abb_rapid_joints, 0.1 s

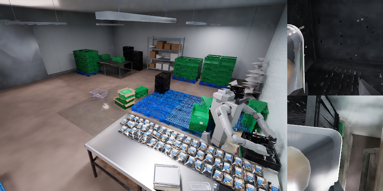R joints -61 -25 87 70 -88 -43 -8, 687 42 95, 27 43 -86, 59 -78 -21, 0. L joints 43 50 -64 -90 -35 -21 60, 591 220 92, 15 -23 -96, -51 82 -27, 53. Torso joints -217. Base. Camera 959 -2043 1727, -79 42 -45, 47 88 0
T_ROB_R: MoveAbsJ [-61.2,-24.8,86.6,69.9,-87.8,-42.8,-8.4], vmax, fine, tool0;
T_ROB_R: g_MoveTo 0.0;
T_ROB_L: MoveAbsJ [42.6,50.4,-64.1,-90.0,-34.7,-21.1,60.3], vmax, fine, tool0;
T_ROB_L: g_MoveTo 53.0;
Set_torso [-216.9];
Set_base [0.0,0.0,0.0];

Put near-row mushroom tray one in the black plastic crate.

T_ROB_R: MoveAbsJ [-60.5,-23.2,86.1,71.2,-88.8,-42.7,-11.1], vmax, fine, tool0;
T_ROB_L: MoveAbsJ [41.2,53.9,-63.8,-91.9,-34.5,-21.3,59.2], vmax, fine, tool0;
T_ROB_L: g_MoveTo 54.3;
